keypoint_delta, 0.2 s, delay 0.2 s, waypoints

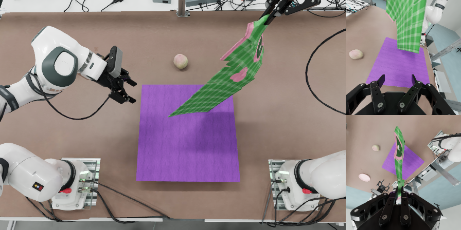R 211 386 364, -36 89 -26, 56 -2 -83, 12. L -161 734 334, 65 74 -17, 6 -28 -96, 84. Camera 1042, -2 95 32, 100 2 0

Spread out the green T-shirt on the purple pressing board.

R504491492496493486483494505 L499500500500499495500502503
